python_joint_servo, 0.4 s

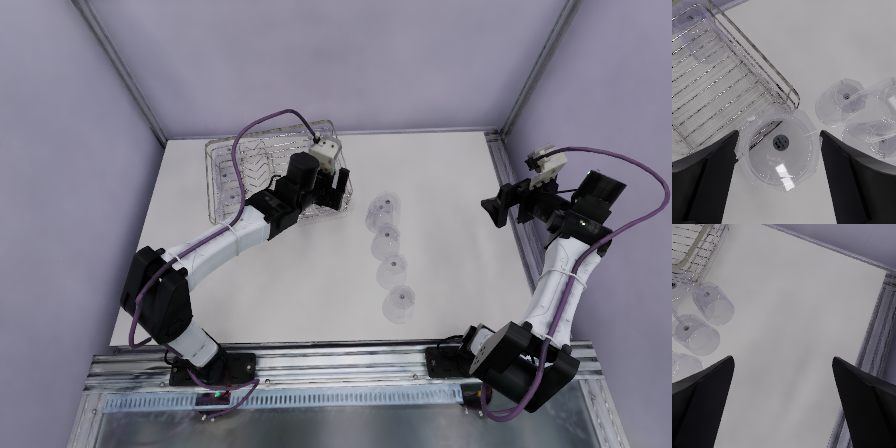R joints -37 64 62 -37 -55 -34, 300 -367 280, 85 39 -35, 42 -91 1, 90. L joints -40 94 73 -7 -9 -4, 389 12 221, 78 -44 -45, -50 -87 -1, 71. Camera -156 -6 947, 51 1 -86, -3 -100 -2
right.servo_j([-0.638, 1.115, 1.087, -0.652, -0.958, -0.591])
right.gripper.move(0.090)
left.servo_j([-0.696, 1.633, 1.277, -0.120, -0.163, -0.063])
left.gripper.move(0.071)

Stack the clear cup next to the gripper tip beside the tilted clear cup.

right.servo_j([-0.644, 1.108, 1.075, -0.648, -0.981, -0.592])
left.servo_j([-0.876, 1.512, 1.195, -0.161, -0.391, -0.190])
left.gripper.move(0.031)
